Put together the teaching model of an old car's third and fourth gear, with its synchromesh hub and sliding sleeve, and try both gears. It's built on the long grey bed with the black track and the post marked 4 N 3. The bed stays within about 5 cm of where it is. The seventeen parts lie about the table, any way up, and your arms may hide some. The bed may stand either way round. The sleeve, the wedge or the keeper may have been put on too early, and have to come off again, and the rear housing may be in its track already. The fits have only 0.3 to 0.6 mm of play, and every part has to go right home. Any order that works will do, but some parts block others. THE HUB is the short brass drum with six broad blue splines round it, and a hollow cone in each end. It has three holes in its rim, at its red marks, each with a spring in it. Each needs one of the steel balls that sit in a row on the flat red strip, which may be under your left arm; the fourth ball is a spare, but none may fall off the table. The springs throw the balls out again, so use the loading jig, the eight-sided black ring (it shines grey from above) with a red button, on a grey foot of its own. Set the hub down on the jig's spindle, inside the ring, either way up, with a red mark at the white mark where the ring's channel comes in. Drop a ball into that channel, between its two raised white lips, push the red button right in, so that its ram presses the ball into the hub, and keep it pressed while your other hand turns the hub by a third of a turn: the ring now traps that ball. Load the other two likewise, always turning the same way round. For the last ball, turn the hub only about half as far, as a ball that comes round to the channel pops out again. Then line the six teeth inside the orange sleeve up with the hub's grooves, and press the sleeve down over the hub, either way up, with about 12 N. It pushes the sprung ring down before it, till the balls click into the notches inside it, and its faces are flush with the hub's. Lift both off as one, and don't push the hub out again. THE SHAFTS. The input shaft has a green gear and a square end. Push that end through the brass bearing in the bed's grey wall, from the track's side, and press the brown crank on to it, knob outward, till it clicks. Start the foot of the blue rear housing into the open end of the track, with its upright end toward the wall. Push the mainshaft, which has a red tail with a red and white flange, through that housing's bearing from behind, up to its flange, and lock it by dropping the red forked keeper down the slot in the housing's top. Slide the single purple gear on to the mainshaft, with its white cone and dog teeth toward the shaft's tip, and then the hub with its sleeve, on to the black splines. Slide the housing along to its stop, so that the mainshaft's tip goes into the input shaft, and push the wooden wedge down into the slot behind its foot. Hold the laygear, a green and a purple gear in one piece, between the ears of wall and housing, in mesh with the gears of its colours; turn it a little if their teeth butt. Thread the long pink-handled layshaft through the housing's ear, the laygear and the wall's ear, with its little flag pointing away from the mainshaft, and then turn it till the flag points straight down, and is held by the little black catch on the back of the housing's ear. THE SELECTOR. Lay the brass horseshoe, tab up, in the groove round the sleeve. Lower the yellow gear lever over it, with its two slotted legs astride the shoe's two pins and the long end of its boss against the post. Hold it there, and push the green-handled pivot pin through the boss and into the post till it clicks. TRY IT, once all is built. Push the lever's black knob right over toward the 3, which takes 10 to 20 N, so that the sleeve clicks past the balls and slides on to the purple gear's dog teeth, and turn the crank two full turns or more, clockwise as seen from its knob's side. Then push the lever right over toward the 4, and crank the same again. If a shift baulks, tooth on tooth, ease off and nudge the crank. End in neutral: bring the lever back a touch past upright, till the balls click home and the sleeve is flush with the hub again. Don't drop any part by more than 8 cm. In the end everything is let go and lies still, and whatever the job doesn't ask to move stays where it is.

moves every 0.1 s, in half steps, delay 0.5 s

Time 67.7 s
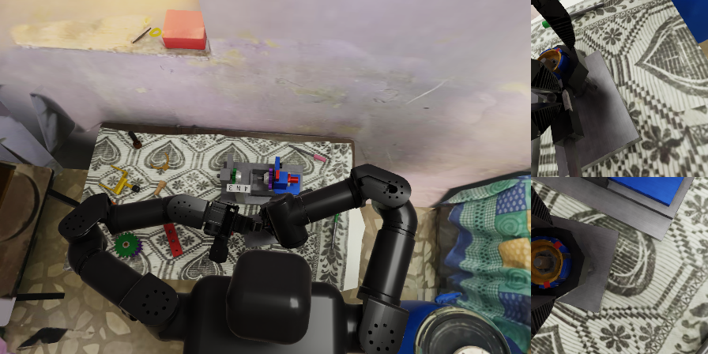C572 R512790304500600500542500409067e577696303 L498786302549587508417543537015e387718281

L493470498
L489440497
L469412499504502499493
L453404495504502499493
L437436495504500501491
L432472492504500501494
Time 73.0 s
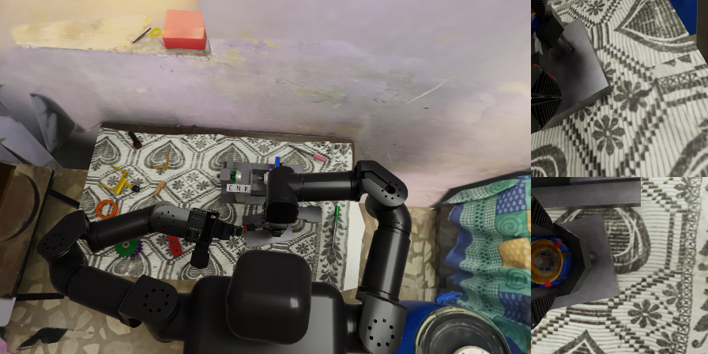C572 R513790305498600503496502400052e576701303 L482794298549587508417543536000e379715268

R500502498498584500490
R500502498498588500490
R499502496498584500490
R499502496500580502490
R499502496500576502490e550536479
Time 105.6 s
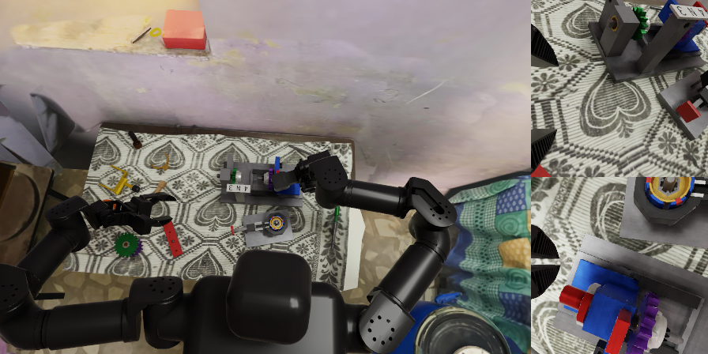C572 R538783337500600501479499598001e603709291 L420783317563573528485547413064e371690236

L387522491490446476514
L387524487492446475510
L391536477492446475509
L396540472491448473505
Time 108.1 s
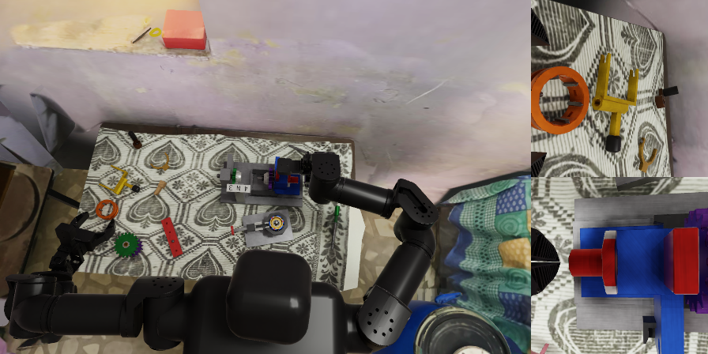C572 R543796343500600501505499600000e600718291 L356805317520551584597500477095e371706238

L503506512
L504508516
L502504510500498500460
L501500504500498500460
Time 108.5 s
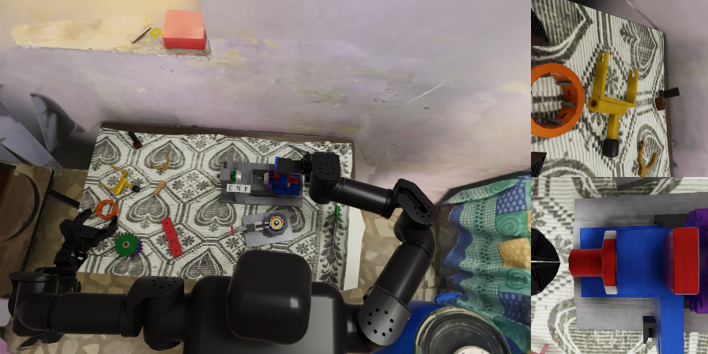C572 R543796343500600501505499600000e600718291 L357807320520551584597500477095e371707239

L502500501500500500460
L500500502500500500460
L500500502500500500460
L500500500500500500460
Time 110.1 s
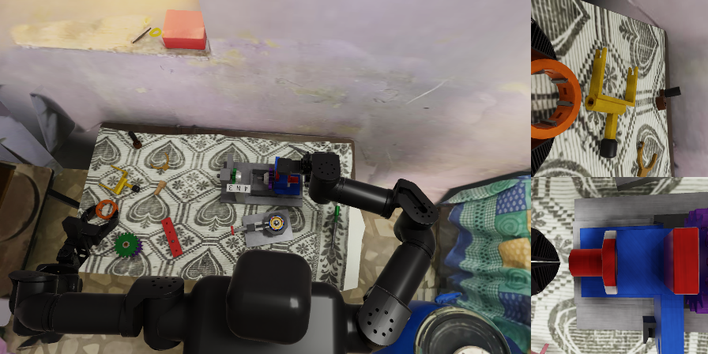C572 R543796343500600501505499600000e600718291 L358805321519551584598500478072e371703238

L577464495497520503490
L571472495496518501490
L545480497498510500490
L549484496498512500490e506476509
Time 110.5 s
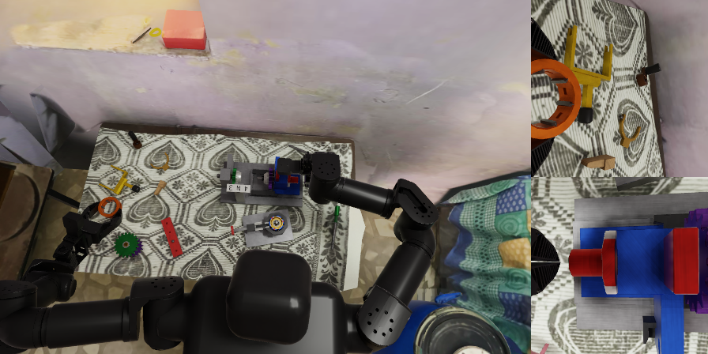C572 R543796343500600501505499600000e600718291 L372790320527554579594502467072e372689232

L560484491496516501490e507472511
L574480492496518501490
L548486494498512500490
L550488496498512500490
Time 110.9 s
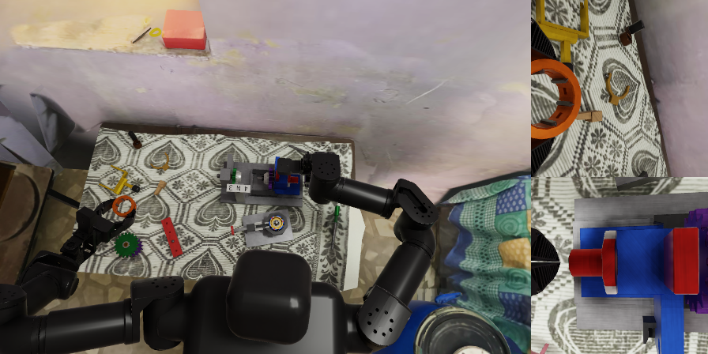C572 R543796343500600501505499600000e600718291 L385784319535557574590502456072e373681230

L560488491497516503490
L577482493498520500490
L549488496500512500490
L550492496500512500490
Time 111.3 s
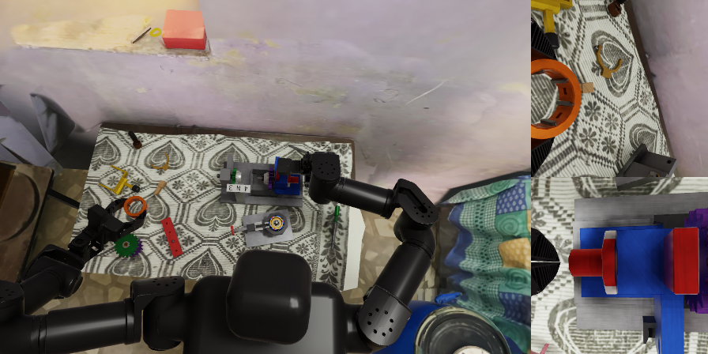C572 R543796343500600501505499600000e600718291 L397781318542558569585502447072e375677230

L562492491498516500490
L576486491498520499490
L549492496498512500490
L550494496500512500490
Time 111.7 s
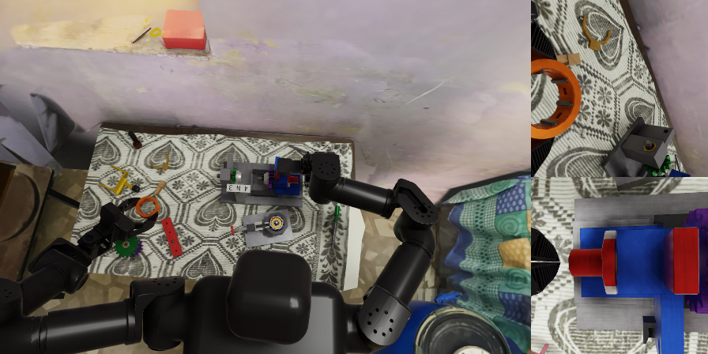C572 R543796343500600501505499600000e600718291 L408779317549560563578502438072e376674231

L564494492498516500490
L578490491498520499490
L552492495500514498490
L552494493500512498490
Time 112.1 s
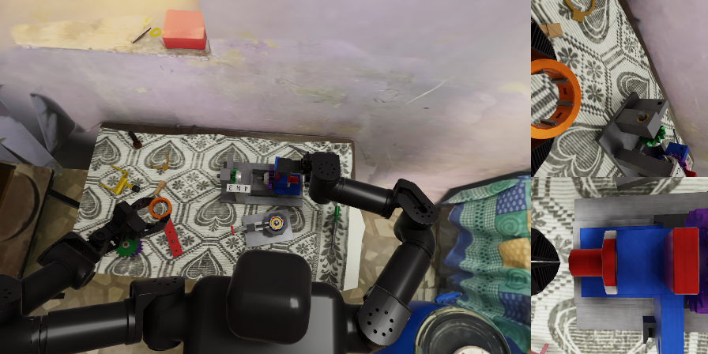C572 R543796343500600501505499600000e600718291 L420778315555561557572501430072e376673231

L564496490500516498490e497504521
L580492490500520498490e496510526
L552498493498514500490
L552496493500514498490
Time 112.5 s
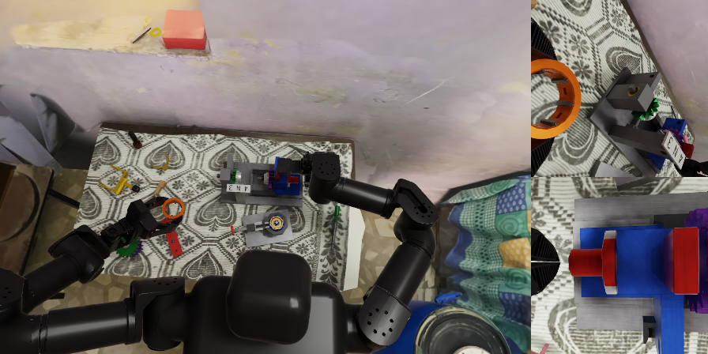C572 R543796343500600501505499600000e600718291 L431776314560562551564501423072e376673233

L564498492500516498490
L580496490499520496490
L554496493501514498490
L552496493501514498490
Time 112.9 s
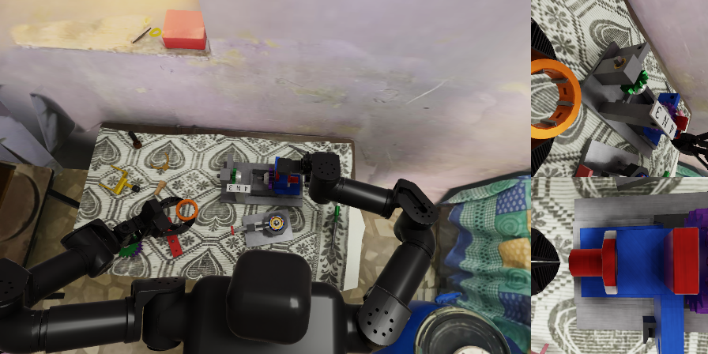C572 R543796343500600501505499600000e600718291 L443776313565562543555500417072e375675236

L564500490500516498490
L580496490501520496490
L554496493501514496490
L552496493501512496490
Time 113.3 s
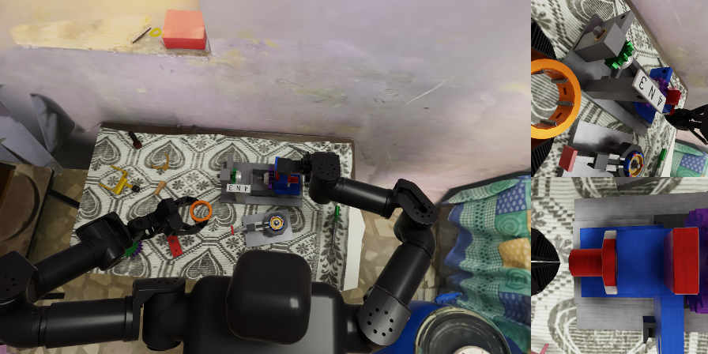C572 R543796343500600501505499600000e600718291 L455776311570561536546500411072e373681239

L564502490500516498490
L580498489499520496490
L552496495501514496490
L552496495503514495490
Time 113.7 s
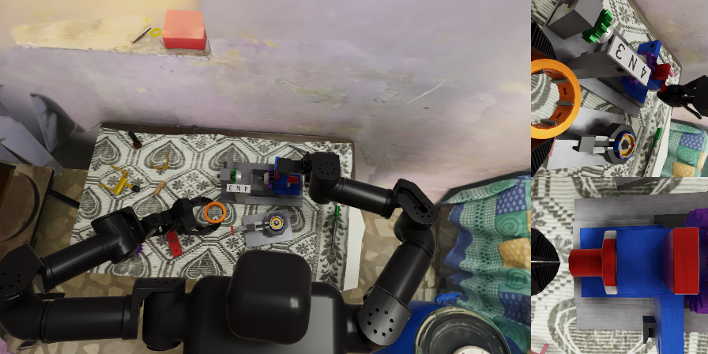C572 R543796343500600501505499600000e600718291 L466776310575560528536499407072e372689243

L564502492501516496490
L577498493500518494490
L551496498501512496490
L549500498503512495490
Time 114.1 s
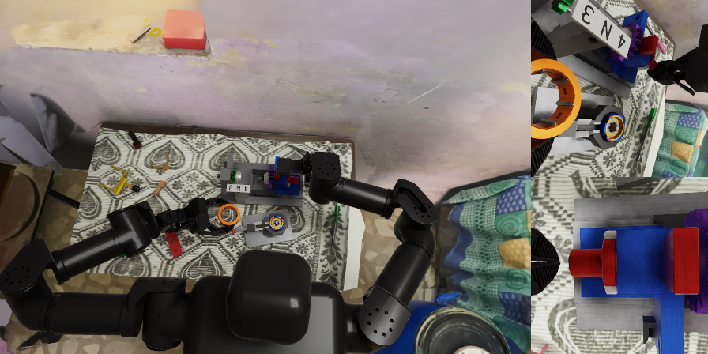C572 R543796343500600501505499600000e600718291 L478776308578559520526498403072e372702248

L561506495503516495490
L576506491500520492490
L549502496500512494490e531566519
L542506496501510496490e530556513
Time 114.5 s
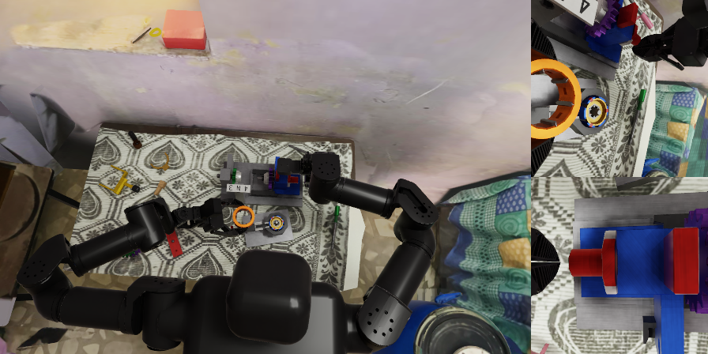C572 R543796343500600501505499600000e600718291 L490777307581557511515498401072e374717253

L544508493499512496490
L547508490499512496490
L536508497501508498490
L522504497500506498490
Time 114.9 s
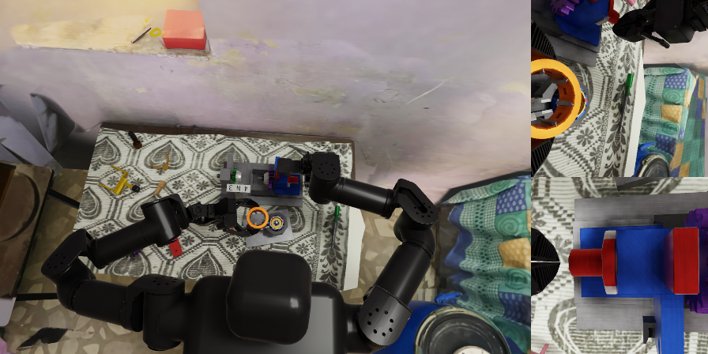C572 R543796343500600501505499600000e600718291 L500778306584555504505499400072e379729258

L516504496
L516506498500502498490
L517508496
L516506496500502498490
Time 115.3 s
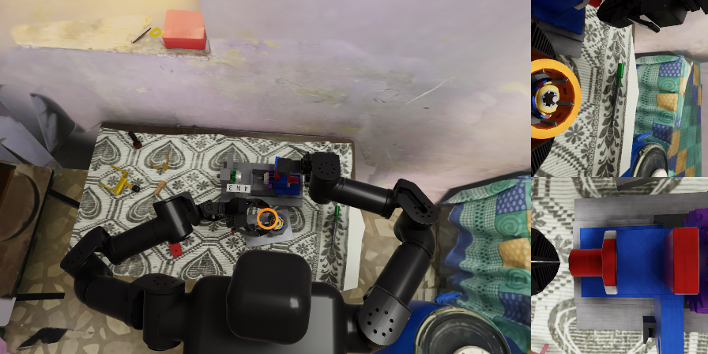C572 R543796343500600501505499600000e600718291 L509780305585553498497500400072e385738261

L516504496
L516506498500504498490
L516506496
L510502498
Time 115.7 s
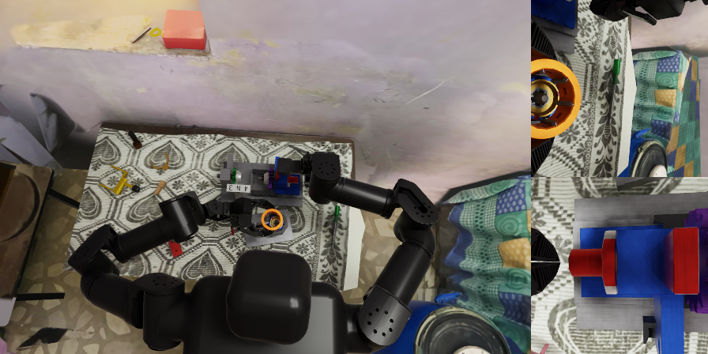C572 R543796343500600501505499600000e600718291 L512782305585552496495500400072e388741263

L505500497
hold
hold
L502504500
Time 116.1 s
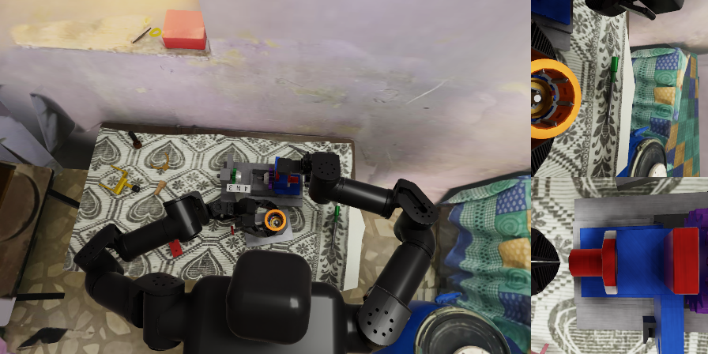C572 R543796343500600501505499600000e600718291 L515783304585552495494500400072e390743264

L502510500
L501516498
L500518494
L502512493
L502506493
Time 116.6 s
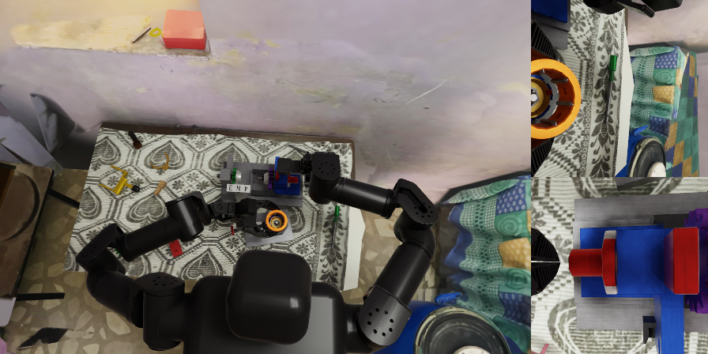C572 R543796343500600501505499600000e600718291 L516783304585552494494500400072e390744264

L505502497
L506502499
L502502500
L498502500
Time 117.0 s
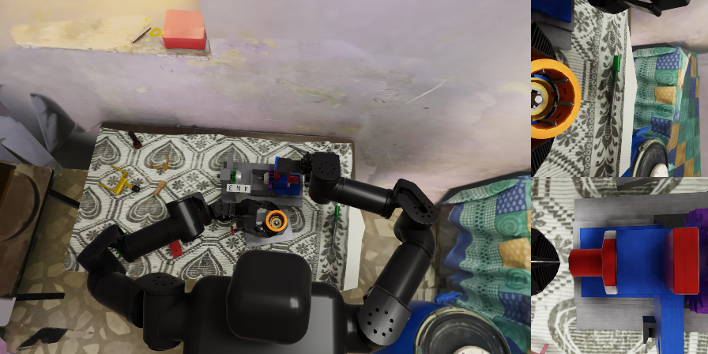C572 R543796343500600501505499600000e600718291 L515786304585552495494500400072e391745264

L498502499
L495502497
L499502496
L501502496
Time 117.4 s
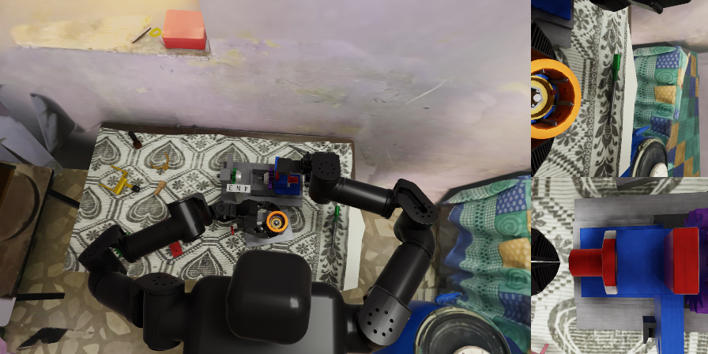C572 R543796343500600501505499600000e600718291 L516786304586551494494500400072e391745263

L503504497
L504504499
L502504500
L498502500
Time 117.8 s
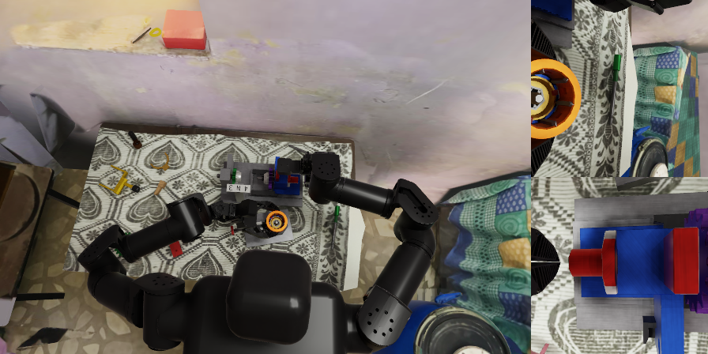C572 R543796343500600501505499600000e600718291 L516786304586551494494500400072e391745263

L500502498
hold
L501504498
L500508498
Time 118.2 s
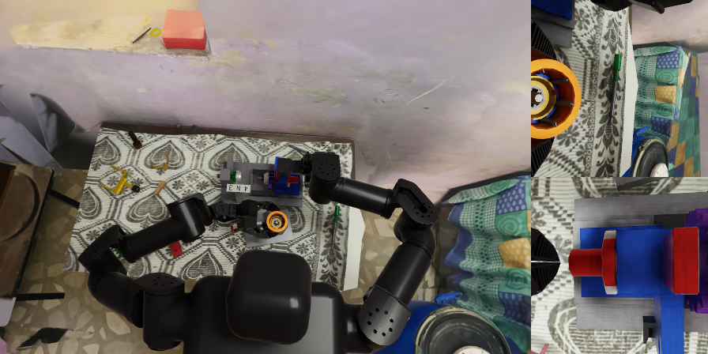C572 R543796343500600501505499600000e600718291 L516787304586551494493500400072e391745263

L500506498
hold
hold
hold
L500506498
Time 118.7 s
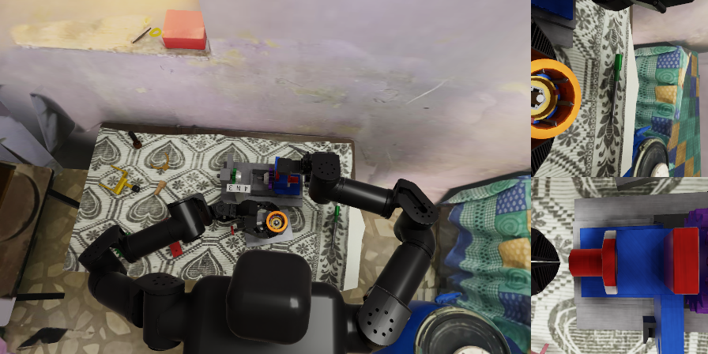C572 R543796343500600501505499600000e600718291 L516788304586551494493500400072e391746263

L500512498
L498516499
L498516499
L496522499
L494526500499498504490
L494528500497498505490
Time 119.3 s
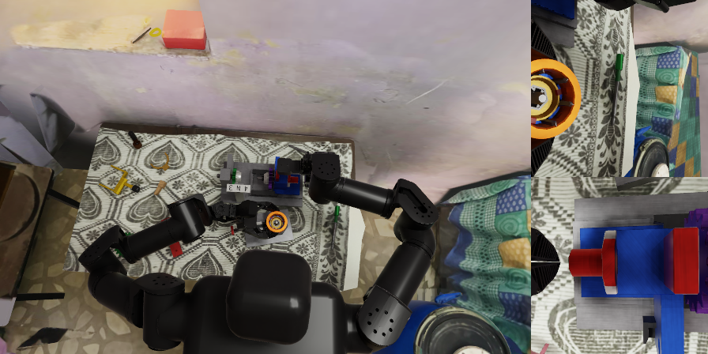C572 R543796343500600501505499600000e600718291 L516789304586551494493500400072e391746263

L494528500497498505490
L492528500
L492528500
L492524500
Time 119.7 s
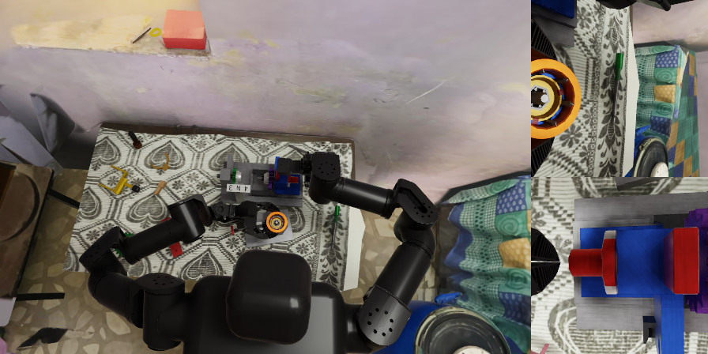C572 R543796343500600501505499600000e600718291 L516790304586550494493501400072e391746262

L492520500497498505490
L492516500
L494514500
L494514500
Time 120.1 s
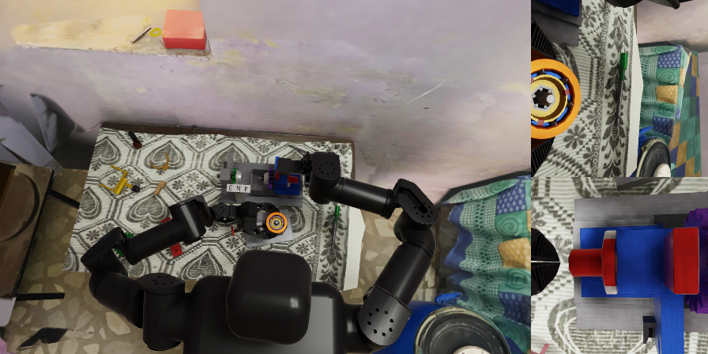C572 R543796343500600501505499600000e600718291 L516792304586550494493500400072e392747262

L494514500
L494514500
L492514500
L492514500
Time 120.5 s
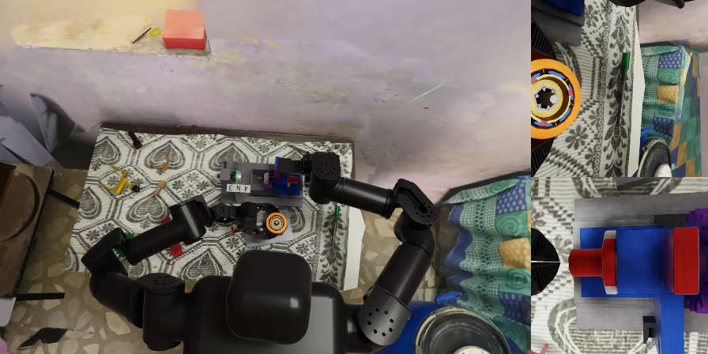C572 R543796343500600501505499600000e600718291 L516793304586551494493500400072e392747262

L494514500
L494514500
L494514500
L492514500
L496504499
L498494499500500502490
L500486500
L502482500500500498490
L502472500
L500466500
L500452502
L500442502
L497418505
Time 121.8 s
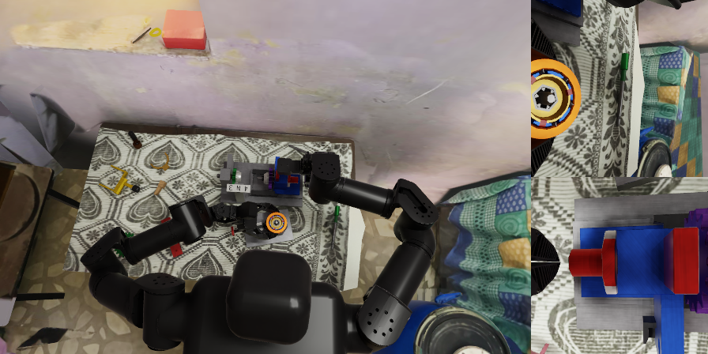C572 R543796343500600501505499600000e600718291 L516791304586551494494500400072e391746262

L492402508
L484386510515502501490
L477380508523504502490
L473396507540510504490e473456500
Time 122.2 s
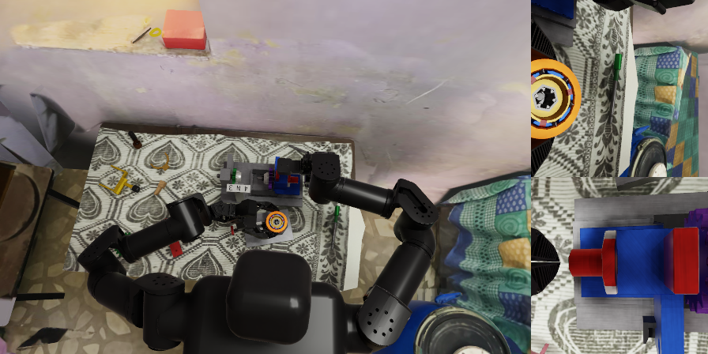C572 R543796343500600501505499600000e600718291 L516783304586551494494498400072e390744264

L472416511557516504490e470454487
L477442508560522502490
L479460505558524500490
L482476509555524497490
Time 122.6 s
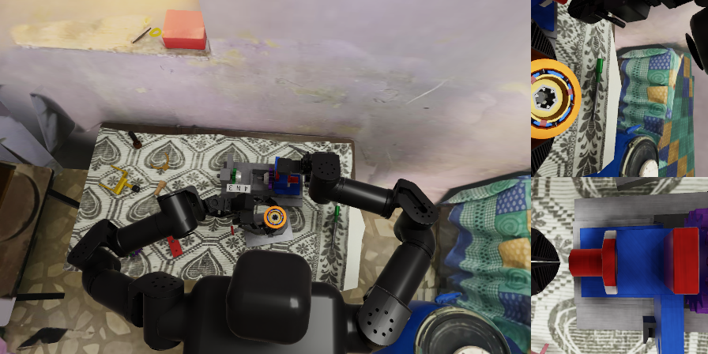C572 R543796343500600501505499600000e600718291 L512764304585552496493504400072e386737266

L485484508552526493490
L484492512549528492490
L485494516551528489490
L486498520550528487490
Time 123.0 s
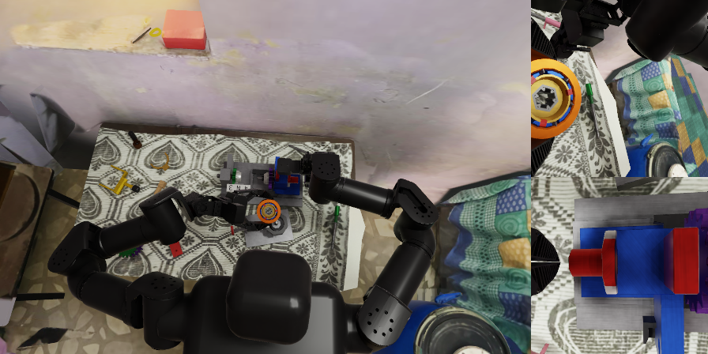C572 R543796343500600501505499600000e600718291 L507750308584553507480544413072e381728263

L487498522548528486490
L489498523546530485490
L490496525546532485490
L491496531548534486490
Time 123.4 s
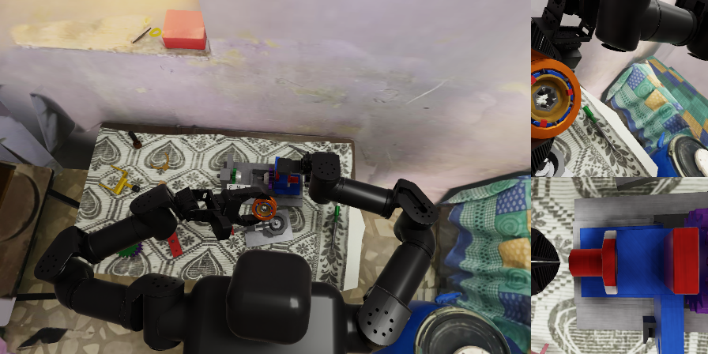C572 R543796343500600501505499600000e600718291 L505747309589544508468575443072e378725259

L492494533548534486490e557556556
L494492534546536487490e568548568
L493490537544536487490
L493492539543538489490
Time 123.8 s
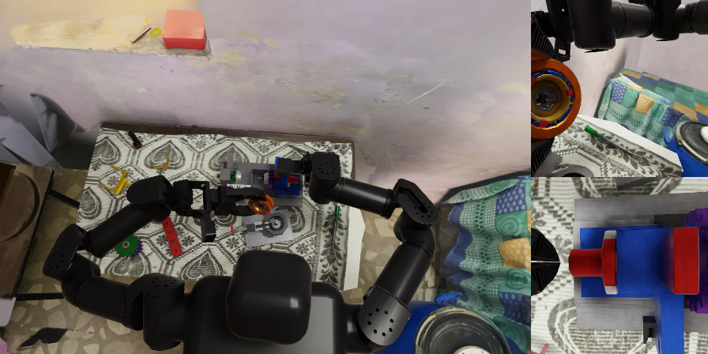C572 R543796343500600501505499600000e600718291 L502747312594534500467592480072e382731263

L493490539543540491490
L496490540542542496490
L496486542541542498490
L489498540547550507490e506394565
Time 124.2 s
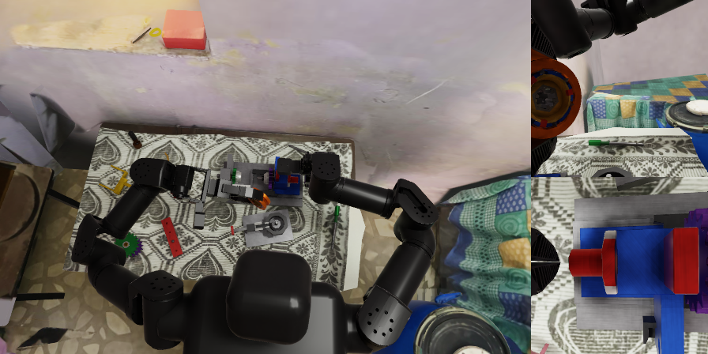C572 R543796343500600501505499600000e600718291 L501749316594530484474594521072e395739276

L486508543555560513490e508378566
L482512552559568520490e522364571
L474520554561572530490e536360569
L469534557558570541490e553368565
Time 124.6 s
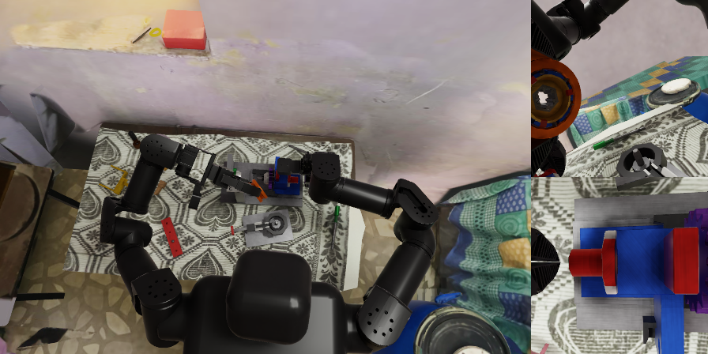C572 R543796343500600501505499600000e600718291 L500750323589532469485587548072e407737290

L470544563551560547490e567388553
L480550563528530530490
L488558559512510514490
L487568548503502505490
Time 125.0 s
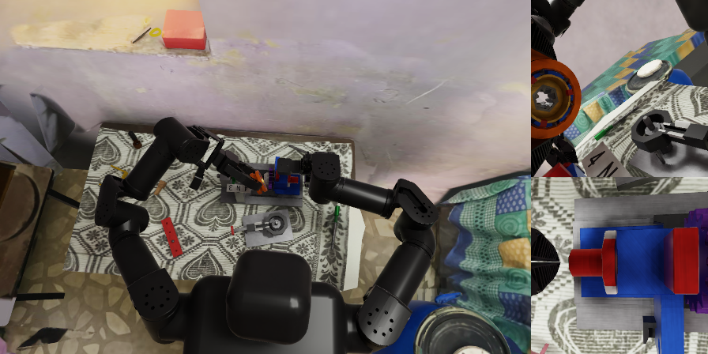C572 R543796343500600501505499600000e600718291 L500754330576548457496570571072e411722299

L494566534e531506509
L490566517e516506504
L483560508
L488552493
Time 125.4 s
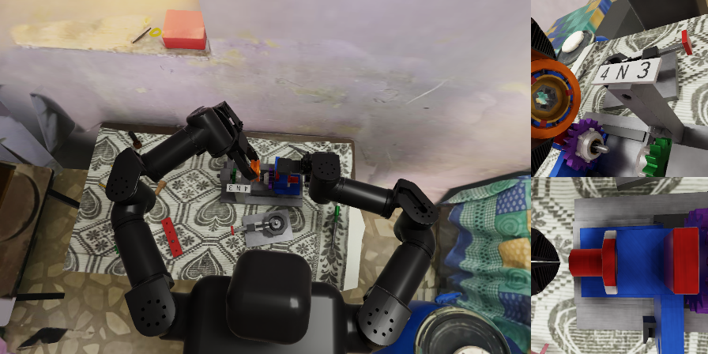C572 R543796343500600501505499600000e600718291 L495764343549574454504550586072e420708307

L489550482
L493542481
L500538484e498504499
L503534489e502502501
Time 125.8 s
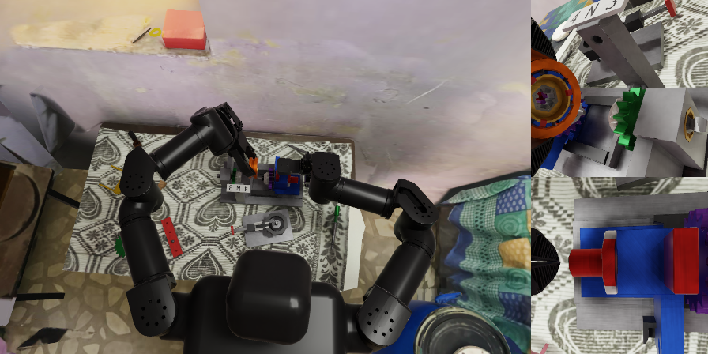C572 R543796343500600501505499600000e600718291 L494777348549574454504550586072e424711308

L499532496
L502516500
L503506497
hold
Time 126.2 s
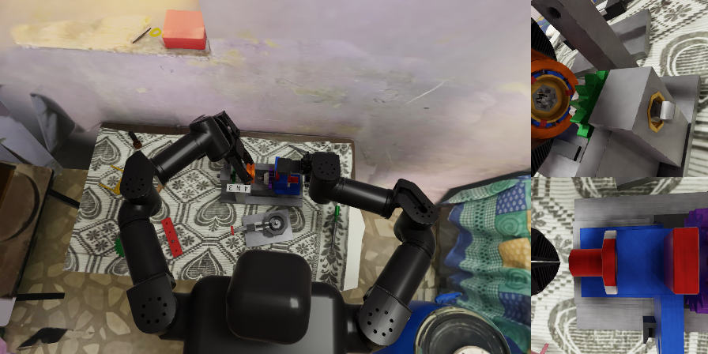C572 R543796343500600501505499600000e600718291 L492787344549574454504551586072e422715307

L504498499
L504498499
L502496500
hold
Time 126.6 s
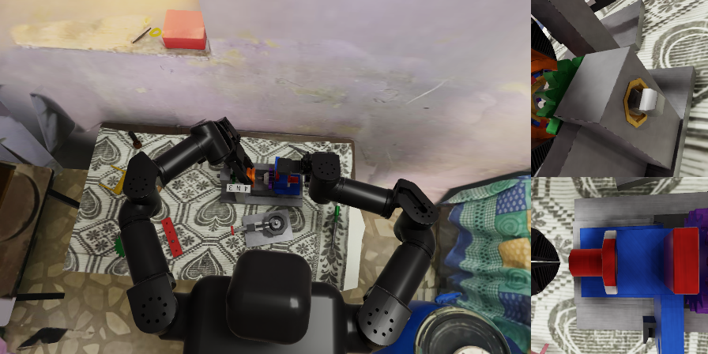C572 R543796343500600501505499600000e600718291 L492791344549574454504551586072e423715307

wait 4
L506498500500500502490
L514498499503498503490
L518498500
L518498498
L518500500
L519502501
L513502501
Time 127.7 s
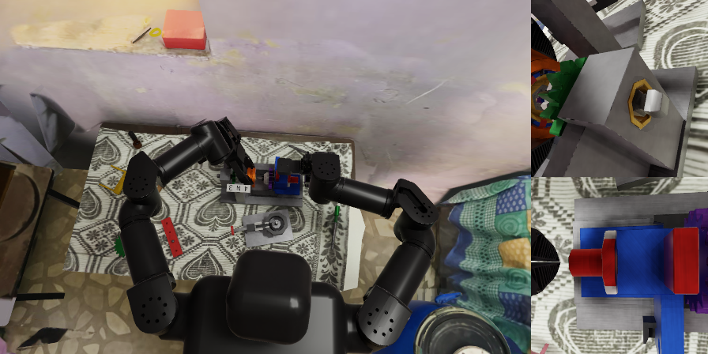C572 R543796343500600501505499600000e600718291 L493791344548575455503550587072e423715307

L510502500494500500490
L512500499488500501490e535494510
L512502499488500501490e538492511
L507502504509500502490
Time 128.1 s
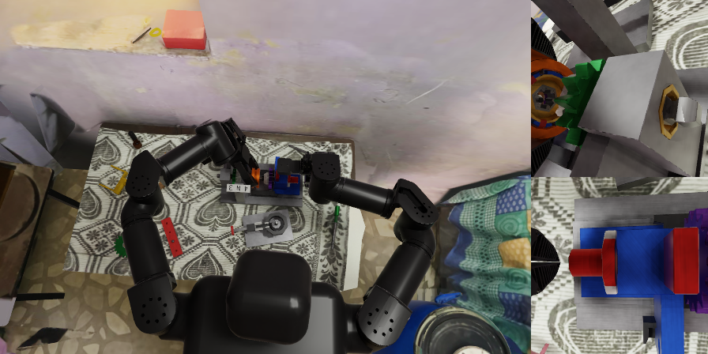C572 R543796343500600501505499600000e600718291 L497791343548575455503549587072e426715308

L503504505525500500490
L506498499512500499490
L509496496494500500490
L508500498492500502490
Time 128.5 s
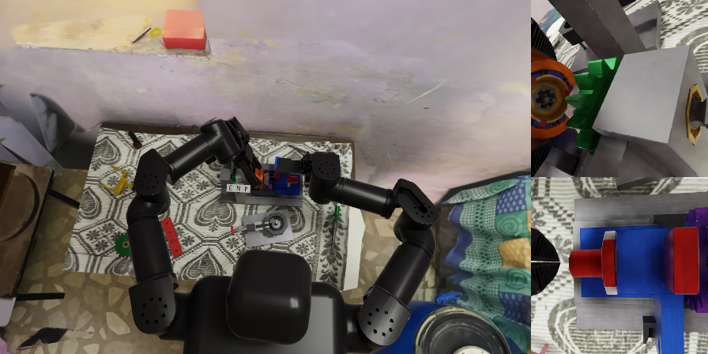C572 R543796343500600501505499600000e600718291 L500790343548572450504555584072e428715309

hold
hold
hold
hold
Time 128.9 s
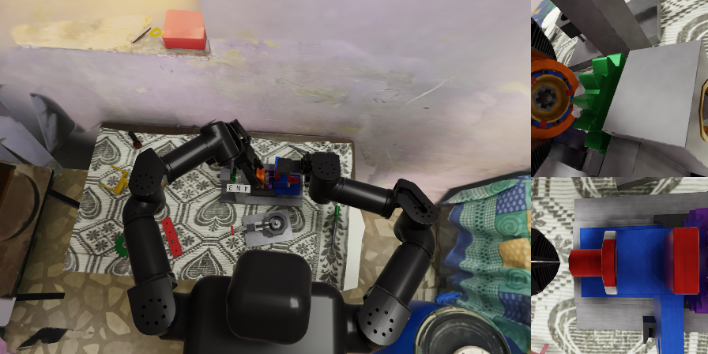C572 R543796343500600501505499600000e600718291 L501790343548576456503549587072e427713308

L502500500
L506500500
L510500500
L512500499
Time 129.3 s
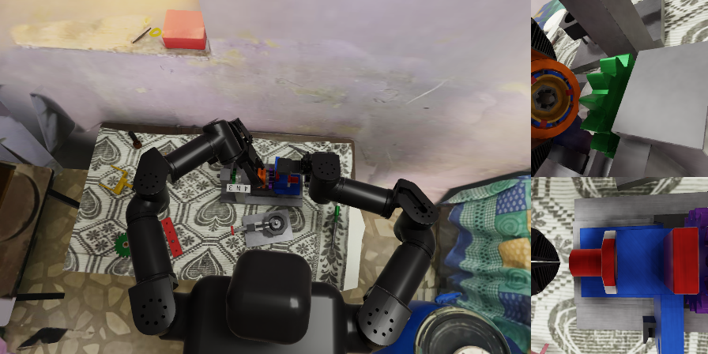C572 R543796343500600501505499600000e600718291 L502791343548575455503549587072e429713309

L508500500
L504500501
hold
hold
L502500500500500498520
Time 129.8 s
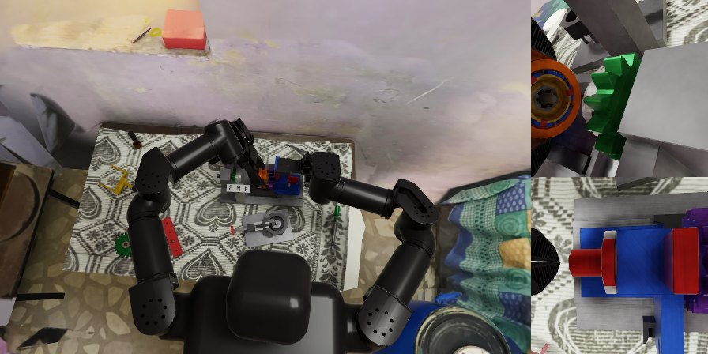C572 R543796343500600501505499600000e600718291 L503791343548576455503550587072e430713309

L502500500500500498520
L502500500500500500518
L498504500500500502510
L498504500
